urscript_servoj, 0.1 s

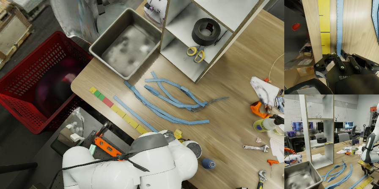R joints -39 39 1 -138 -10 178 61, 370 -270 15, 0 0 -100, 100 1 0, 19. Camera 224 -94 1320, 19 15 -97, 64 -77 1
servoj([-0.6799, 0.6790, 0.0166, -2.4020, -0.1781, 3.1073, 1.0715])
rq_move(195)

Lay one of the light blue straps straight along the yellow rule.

rq_move(243)
